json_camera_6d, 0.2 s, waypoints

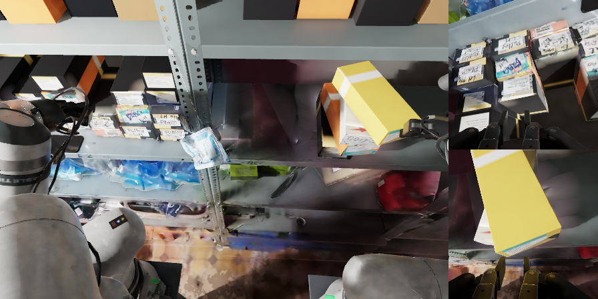R 449 -38 661, -9 6 99, 99 14 8, 27. L -364 -111 725, 23 -29 93, -94 -32 13, 25. Camera 806, -3 -56 -83
{"right": {"position": [0.449, -0.038, 0.661], "rotation": [0.133, -0.989, 0.071, 0.987, 0.139, 0.084], "gripper": 0.027}, "left": {"position": [-0.364, -0.111, 0.725], "rotation": [-0.259, 0.902, 0.346, -0.938, -0.320, 0.133], "gripper": 0.025}}

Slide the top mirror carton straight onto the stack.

{"right": {"position": [0.461, -0.032, 0.665], "rotation": [0.163, -0.985, 0.061, 0.976, 0.170, 0.137], "gripper": 0.000}, "left": {"position": [-0.330, -0.104, 0.723], "rotation": [-0.352, 0.880, 0.318, -0.893, -0.418, 0.167], "gripper": 0.000}}
